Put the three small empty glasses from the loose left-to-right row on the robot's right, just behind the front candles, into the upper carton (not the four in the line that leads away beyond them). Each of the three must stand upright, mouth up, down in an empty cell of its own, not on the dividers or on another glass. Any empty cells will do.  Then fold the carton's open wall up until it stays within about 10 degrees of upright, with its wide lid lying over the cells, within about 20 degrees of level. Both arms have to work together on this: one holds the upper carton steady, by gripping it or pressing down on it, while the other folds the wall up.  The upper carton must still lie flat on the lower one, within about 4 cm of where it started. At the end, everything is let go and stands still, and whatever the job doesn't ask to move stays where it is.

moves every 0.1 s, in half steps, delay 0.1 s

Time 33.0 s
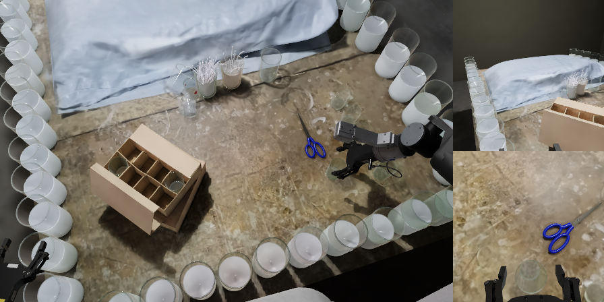C567 R578749350454587514530500596070e640658274 L393700284508526596600500491070e446711169

R505504495498500498500
R505504495
R503502495
R503502495
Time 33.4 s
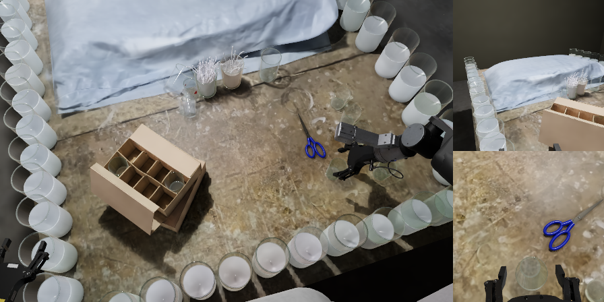C567 R580750349455588514530500595070e640658273 L393700284508526596600500491070e446711169

R503502495
R503502495
R503502497
hold
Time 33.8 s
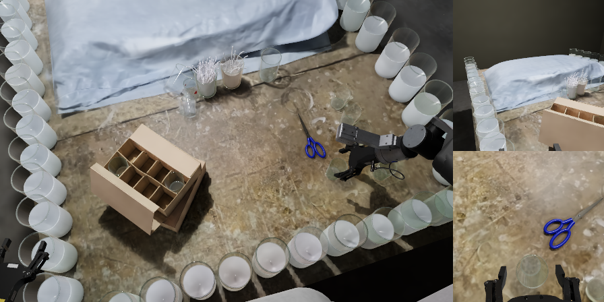C567 R580750349455588514530500595070e640658272 L393700284508526596600500491070e446711169

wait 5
R500508500
R500512500
R500514500
R498512502
